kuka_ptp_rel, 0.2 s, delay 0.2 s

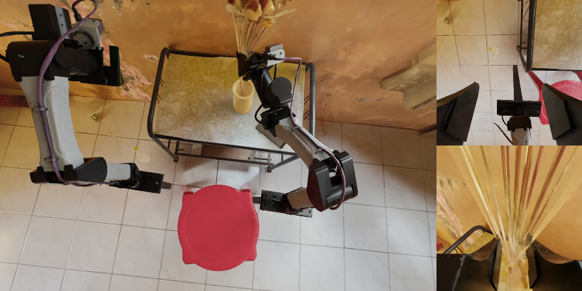R joints 30 95 58 47 -2 10, 446 -38 956, 84 52 18, 55 -82 -16, 30. L joints 12 85 111 -87 5 9, 276 359 980, 50 2 -87, 3 -100 -1, 87. Camera -11 -10 1574, 22 1 -97, 15 -99 2

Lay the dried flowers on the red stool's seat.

R: PTP_REL {A1 0.82, A2 0.70, A3 8.79, A4 -8.26, A5 0.83, A6 -0.16}
R: GRIP(0.0)
